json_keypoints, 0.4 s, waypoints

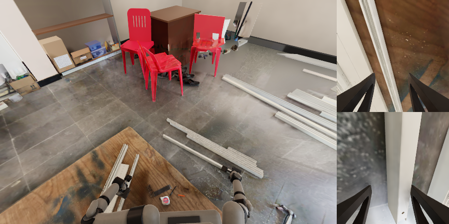R 485 -460 5, 34 -22 -91, 76 -51 41, 58. L 316 425 120, 3 3 -100, -38 -92 -4, 49. Camera -48 72 1340, 70 1 -71, -1 -100 -3
{"right": {"points": [444.0, -433.0, 114.9, 455.6, -440.1, -10.6, 514.7, -479.7, 21.4]}, "left": {"points": [313.4, 420.4, 240.0, 303.4, 392.9, 118.7, 329.4, 456.2, 121.6]}}

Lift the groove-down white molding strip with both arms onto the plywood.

{"right": {"points": [445.1, -433.1, 119.1, 470.8, -449.2, 1.1, 502.9, -471.1, 18.7]}, "left": {"points": [334.4, 359.9, 250.7, 316.0, 338.4, 129.0, 361.3, 391.2, 132.7]}}
